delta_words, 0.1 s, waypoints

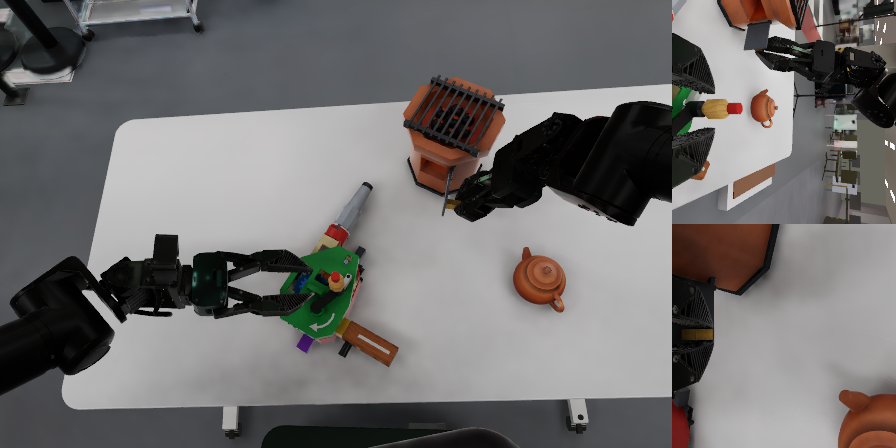R 140 777 389, -48 87 11, -23 -1 -97, 10. L -105 706 235, 97 25 7, 7 0 -100, 34. Camera 854, -8 90 42, 100 9 0

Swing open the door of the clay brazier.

R left 1 tipaway 0 open 13 L tipleft 1
